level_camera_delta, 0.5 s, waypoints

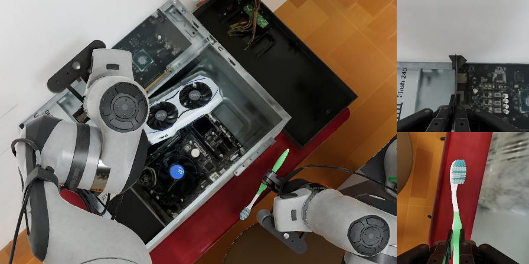R 158 1195 128, -35 87 34, -72 -48 51, 12. L -201 1047 285, -28 91 30, 73 0 69, 3. Camera 1250, 0 98 20, 100 0 0

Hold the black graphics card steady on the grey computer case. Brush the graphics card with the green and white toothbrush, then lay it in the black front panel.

R498315518501501507488 L501503498500500500497
